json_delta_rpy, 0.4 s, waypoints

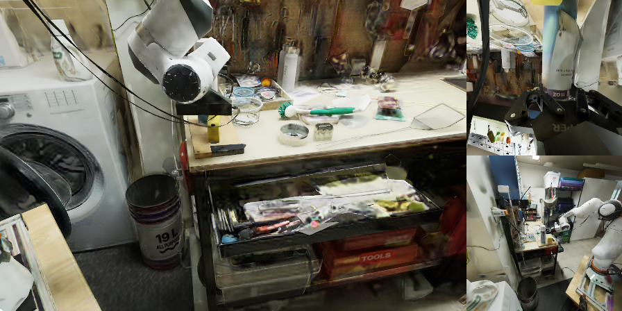R 640 102 190, 67 71 -20, -73 69 0, 65. Camera 154 -569 416, 56 63 -54, 75 -66 -1

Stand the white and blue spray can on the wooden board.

{"arm": {"position": {"x": 2.4, "y": -1.8, "z": -2.6}, "rotation": {"roll": 1.2, "pitch": -1.2, "yaw": 0.5}, "grip": 1.00}}
